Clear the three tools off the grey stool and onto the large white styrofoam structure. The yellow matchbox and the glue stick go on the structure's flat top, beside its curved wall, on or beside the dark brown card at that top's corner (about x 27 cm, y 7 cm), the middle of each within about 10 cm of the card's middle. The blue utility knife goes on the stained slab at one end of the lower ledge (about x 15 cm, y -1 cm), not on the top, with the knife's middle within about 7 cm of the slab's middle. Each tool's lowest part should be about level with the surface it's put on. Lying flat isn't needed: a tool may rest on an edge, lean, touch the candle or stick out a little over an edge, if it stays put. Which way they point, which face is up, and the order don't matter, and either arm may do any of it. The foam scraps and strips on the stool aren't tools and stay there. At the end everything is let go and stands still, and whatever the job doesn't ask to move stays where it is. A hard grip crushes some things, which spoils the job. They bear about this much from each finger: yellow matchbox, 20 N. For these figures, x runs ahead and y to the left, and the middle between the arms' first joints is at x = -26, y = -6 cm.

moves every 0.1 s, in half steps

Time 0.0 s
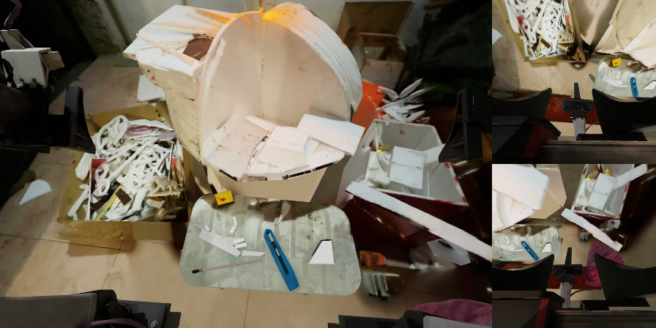C557 R594581303505587548600498493087 L416582314502588547600500496087

L513512490
L525524480
L549544461506510499500
L567548446512516498500
L582560427519536493500
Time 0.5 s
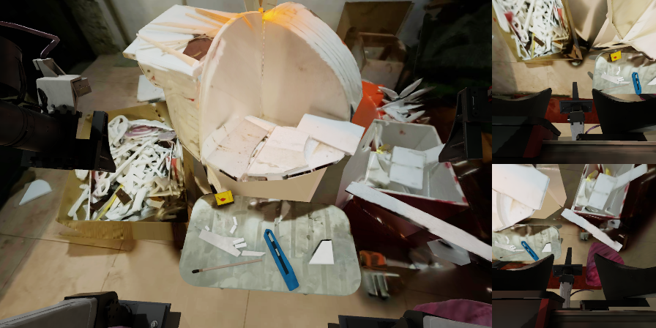C557 R594581303505587548600498493087 L424593308506588547599499488087

L588568426523550491500
L588570426524564484492
L589564432524574482492
L588560439523580478484
L591556442521584477489
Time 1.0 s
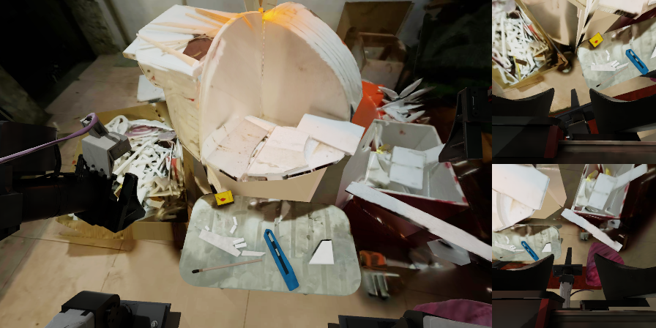C557 R594581303505587548600498493087 L439609294533579552588494452072

L591554442520586473482
L593552442520588471488
L596552437517590467483
L599552433517590465490
L604560426515586463491
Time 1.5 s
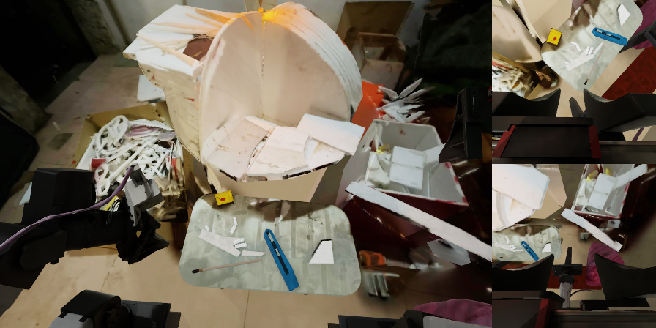C557 R594581303505587548600498493087 L455625283567568531552487416048

L609566417513582462500
L603568416508564469500
L593566416500546476500
L572558427494524485500
L554556440487508494500
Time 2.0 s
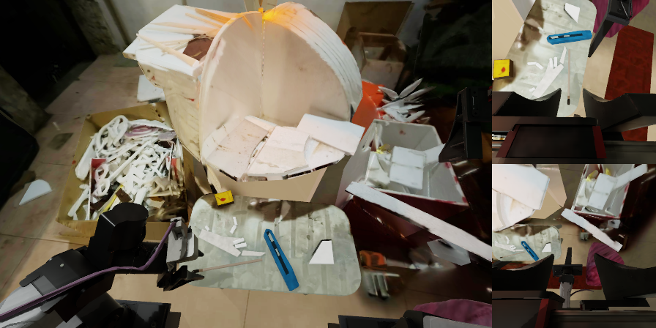C557 R594581303505587548600498493087 L475640269585553505512489401046

L535546461488496500500
L523536474488490502500
L510520488492490503500
L504510497494492503500
hold
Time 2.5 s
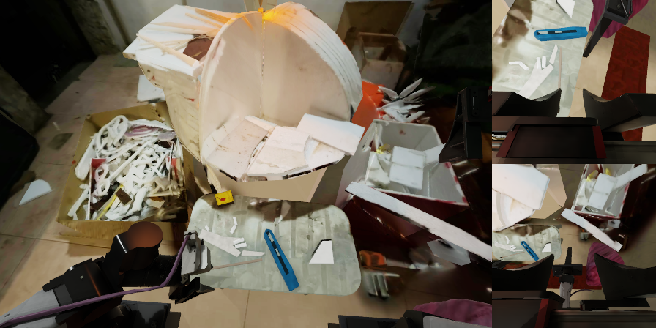C557 R594581303505587548600498493087 L479645265584554505515485402046

hold
hold
L502496498
hold
hold
L504502501
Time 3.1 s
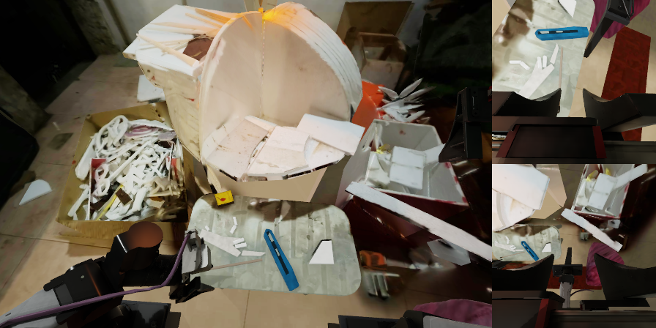C557 R594581303505587548600498493087 L479645265584554506516485402046

L507504507
L510506511
L509508509
L510506511502500498500
L510504511
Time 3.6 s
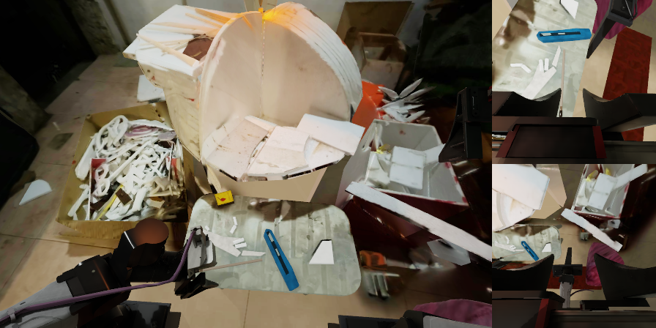C557 R594581303505587548600498493087 L481647267584554506516485402046

L508508511
L508508511
L508508511
L508508513
L508508513500502498500
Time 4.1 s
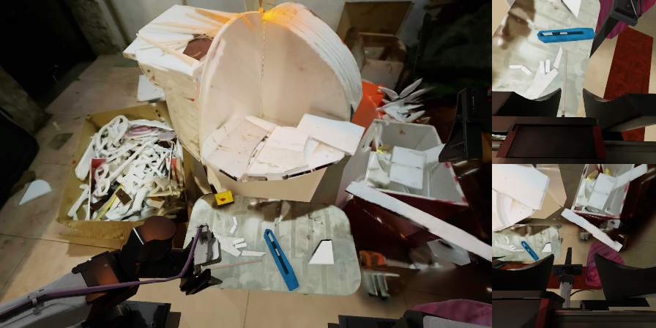C557 R594581303505587548600498493087 L483649269584554505516485402046

L505504509
L505502509
L507502509
L510504511
L509504509
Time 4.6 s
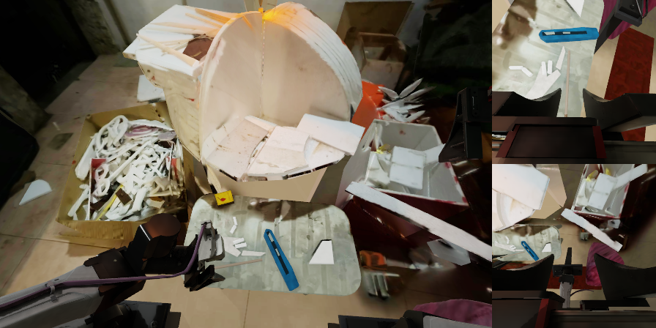C557 R594581303505587548600498493087 L484651271584554506517484403046

L509506509
L510506511
L509508509
L507504507
L507504507
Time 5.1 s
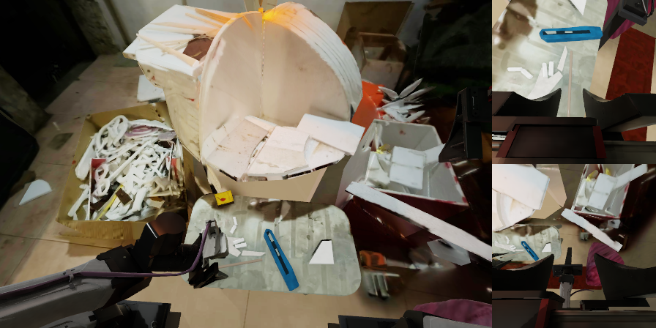C557 R594581303505587548600498493087 L485654272584554505517484403046

L509506509
L509508509
L505506505
L505506505
L505512507
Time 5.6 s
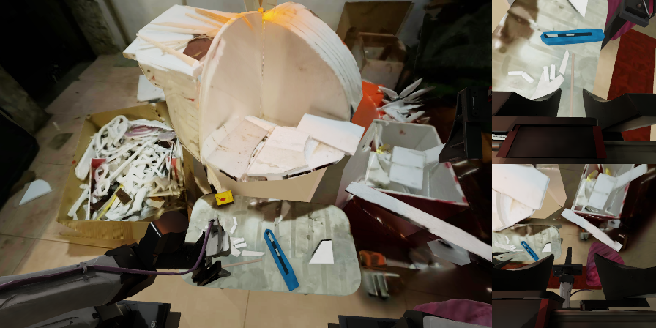C557 R594581303505587548600498493087 L487655274585552505515485402046

L503512506
L500500500500500500500
L500500500500500500500
L498498500
hold
L498502502500500500484
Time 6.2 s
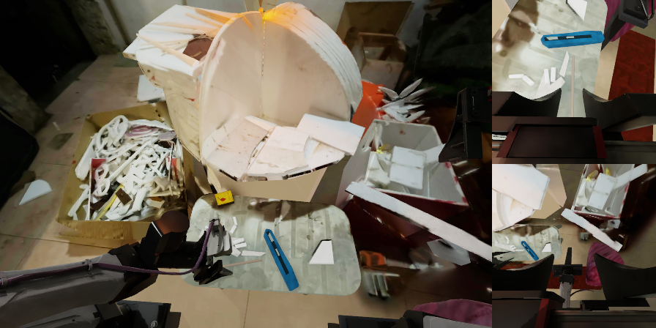C557 R594581303505587548600498493087 L488655274586551505515485402046

L498504502500500500484
L498506502500500500475
L498508502500498500484
L498506502500500500477
L498504500500500500486
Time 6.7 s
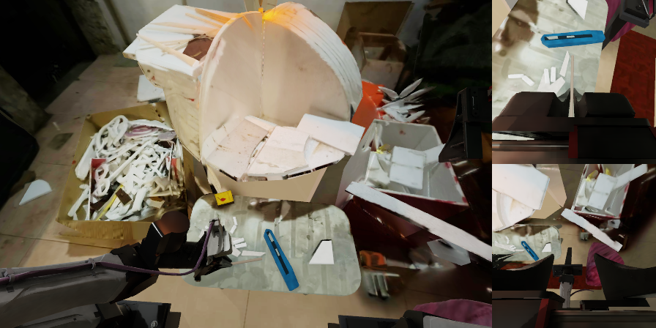C557 R594581303505587548600498493087 L488655274586551505515486402006

L498502500500500500495
L496504501498500502495
L498504500498500502495
L498502500
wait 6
L498476502
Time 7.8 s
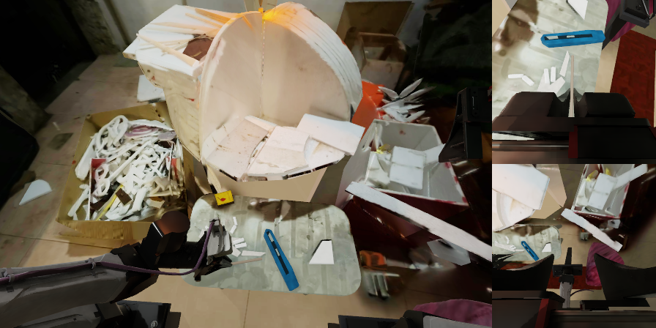C557 R594581303505587548600498493087 L488655274585552505515485402006

L500450500
L505418505505500495495
L519388519512500488495
L518364538518498483495
L505360546516498484495
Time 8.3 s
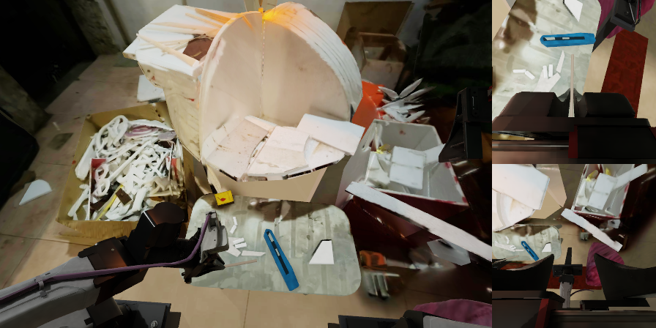C557 R594581303505587548600498493087 L485646271582557502516480403006

L484348557518494483495
L471334565520492483495
L462324570525486480495
L458322573527482480495
L450328572528476484495
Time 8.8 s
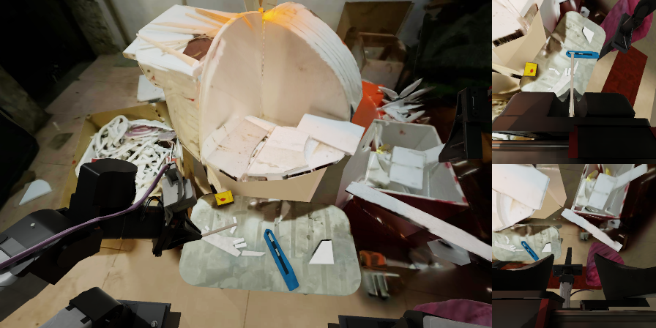C557 R594581303505587548600498493087 L473617284581556518534480408006

L446332573528472486495
L442334573529466488495
L440338573527462490495
L441346579525458492495
L441350583521452495495
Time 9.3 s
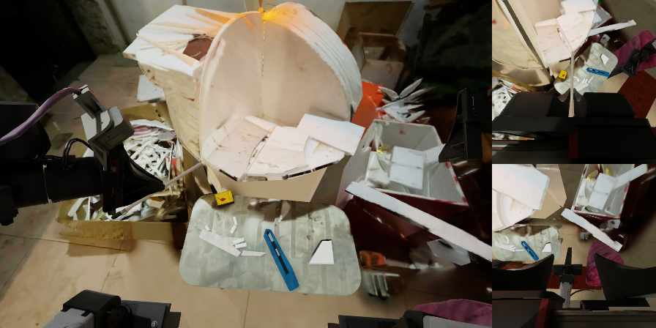C557 R594581303505587548600498493087 L460587299574548547558490419006

L445358595520448497495
L445364607518442499495
L457378623514442500495
L467390636512442500495
L489410647512446498495
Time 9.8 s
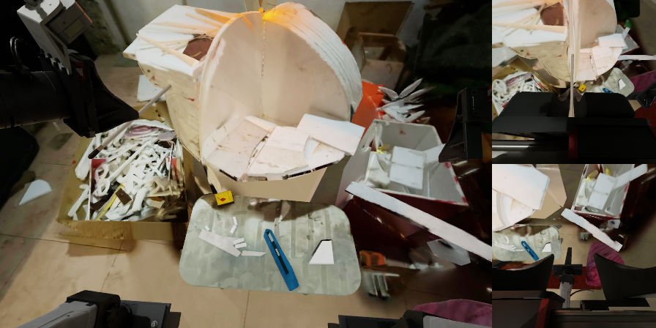C557 R594581303505587548600498493087 L453564322554545571581497441006

L508422652512452498495
L528438654512462498495
L541448654512468498495
L549464642512478498495
L555472629512484498495
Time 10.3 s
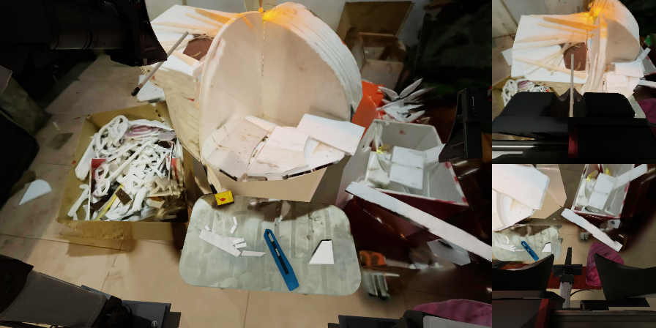C557 R594581303505587548600498493087 L462558353540544580590499456006

L551478604510488497495
L549478586510492497495
L537478561510494497495
L531476548512494496495
L520476527512496496495
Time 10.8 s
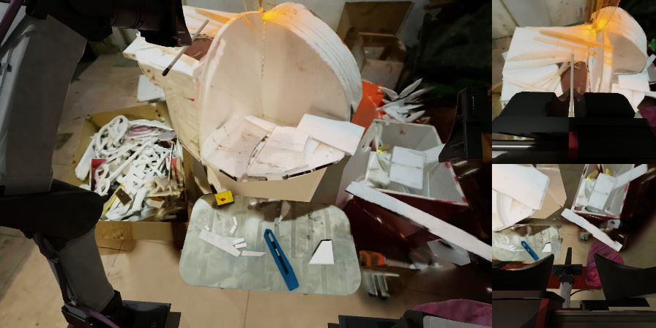C557 R594581303505587548600498493087 L471559368538545581591500458006

L512474516511496494495
L505476507509498495495
L505474507509498495495
L505474507510498497495
L505474507510498497495
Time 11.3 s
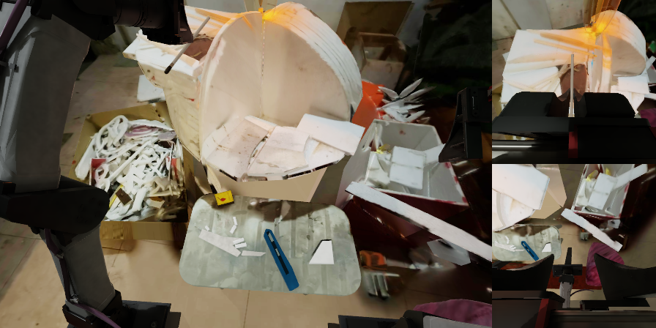C557 R594581303505587548600498493087 L471558368537543582591500459006

L505480507508498497495
L505486509508498497495
L505486509508498497495
L505488507506498497495
L504482501506498497495
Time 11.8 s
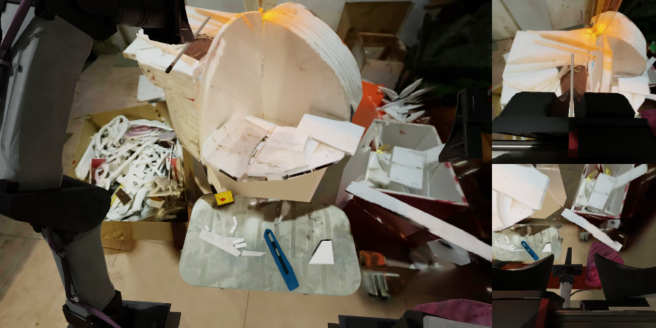C557 R594581303505587548600498493087 L471559369537544582591500459006

L504480501508498497495
L505478505510498497495
L505482505508498497495
L504480499508498497495
L504476499508500497495
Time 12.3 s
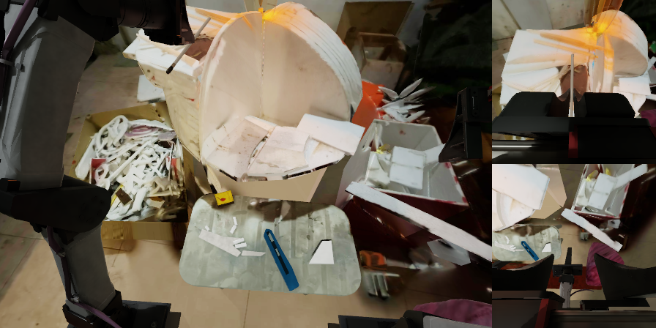C557 R594581303505587548600498493087 L472560370537544582591500459006

L504476497508500497495
L504470497510500497495
L504470501510498497495
L504470501510498497495
L505470503511498494495
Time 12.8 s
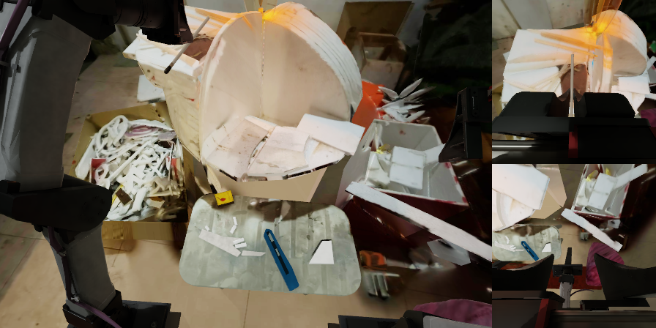C557 R594581303505587548600498493087 L471558369537543582591500459006

L507480507510500497495
L507486503506500497495
L504474497508500497495
L504472497510498497495
L504470501512498496495
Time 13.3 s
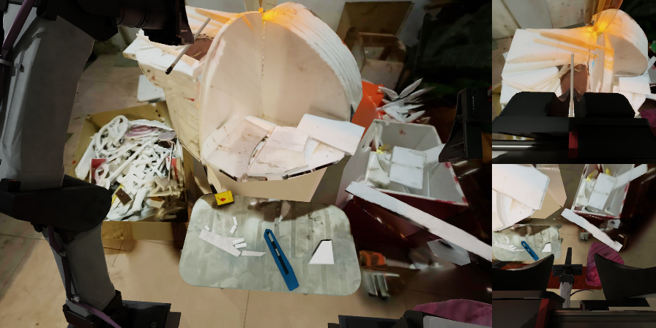C557 R594581303505587548600498493087 L471560370537544582591500459006

L504476501510500497495
L503472495508500497495
L503466495510500497495
L504462497511498494495
L505474505510498497495
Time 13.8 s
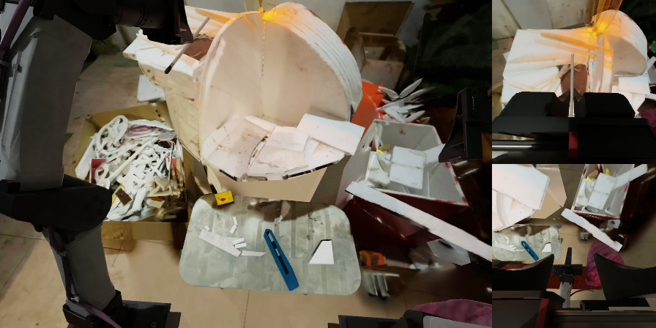C557 R594581303505587548600498493087 L471559369537544582591500459006

L507484507508500497495
L510490511506500497495
L510496513
L510500515
L511506517502498500495
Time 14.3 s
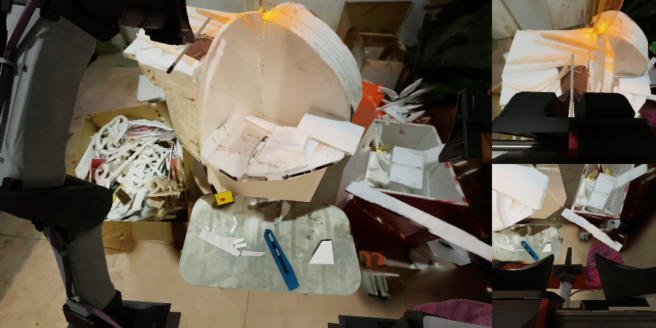C557 R594581303505587548600498493087 L472560370537544582591500459006

L508506511
L508496513
L510496515506500497495
L507504509
L500500500500500500495
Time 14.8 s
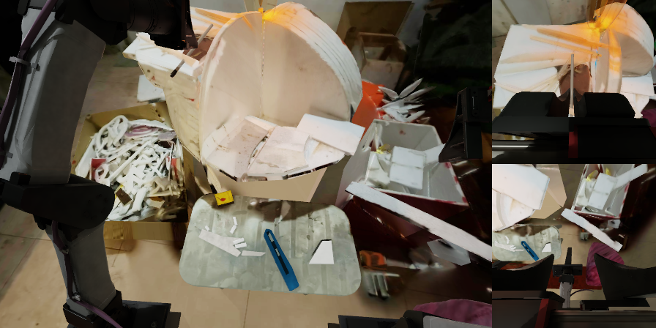C557 R594581303505587548600498493087 L472564372536546581591500459006

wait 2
L500496502
L500494502
L501492506
L504490514506500497495
L504488512506500497495
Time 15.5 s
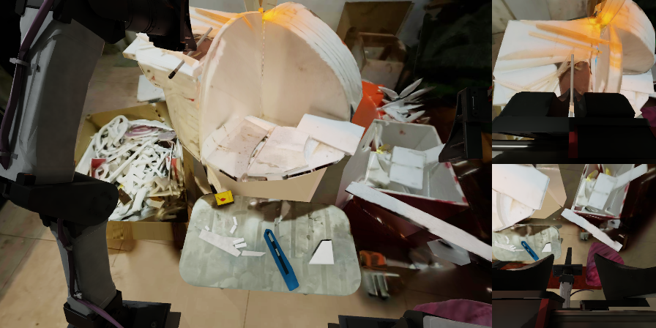C557 R594581303505587548600498493087 L472564371536548580591499459006

L504490512506500497495
L504490512506500497495
L504490512506500497495
L503490510506500497495
L503490510506500497495
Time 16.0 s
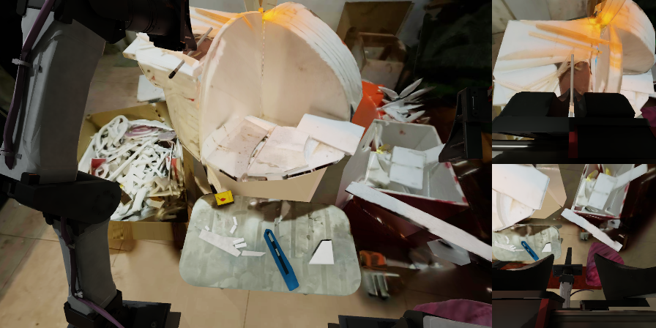C557 R594581303505588548600498493087 L472564371536548580591499459006

L503490510506500497495
L503488510506500497514
L503486508508500497514
L503482506508500497511
L503482504508500497500
L497456490512500496500
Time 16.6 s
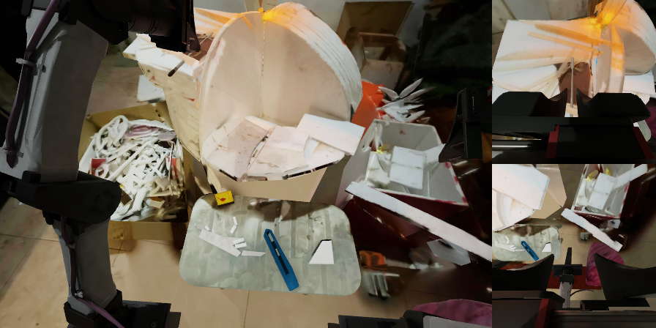C557 R594581303505588548600498493087 L472565372536548580591499459019

L491432477517500493500
L487404464523500491500
L483384452529500490500
L472392429525498490500
L461416413519498493500
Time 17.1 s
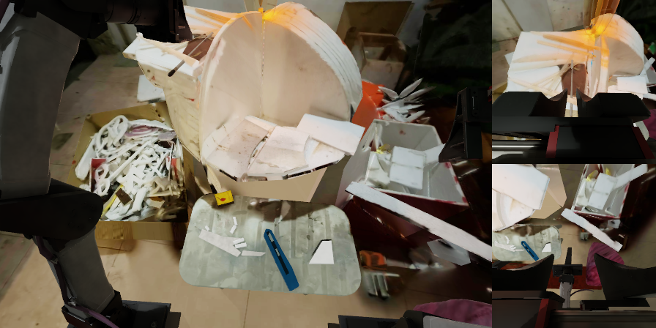C557 R594581303505588548600498493087 L470555364537542583591500459019

L457462387510492497500
L461494372504488499500
L475532368498478500500
L496552373498470500500
L514578391496462501506
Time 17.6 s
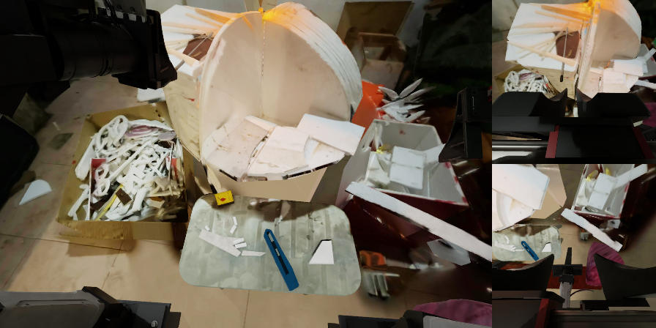C557 R594581303505588548600498493087 L467562337531546583594501465019

L519592408494454501506
L524602426492448499513
L529602437493442497510
L534598442495440495517
L539598446497438492512
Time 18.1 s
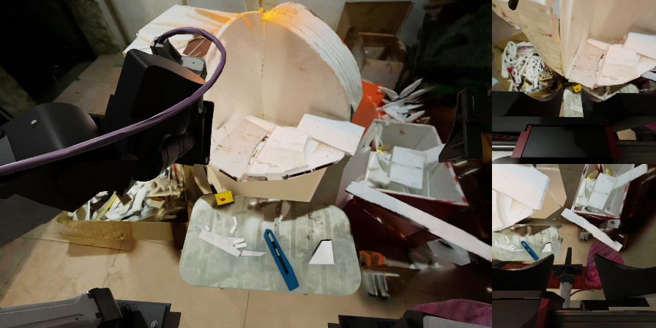C557 R594581303505588548600498493087 L477587317509558581599505486041

L548608455497438490519
L558614455496438488512
L566612454500440486516
L574606455503442479510
L586596455508446473510
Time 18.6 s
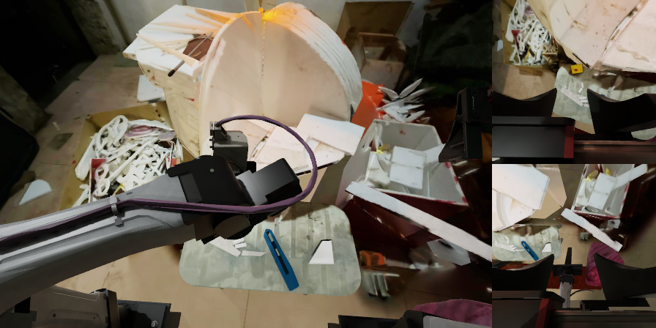C557 R594581303505588548600498493087 L486615302478567571598516515065

L597590456510448468505
L604590452510454468500
L608596450510460468500
L606594448508470471500
L602588451506476475500
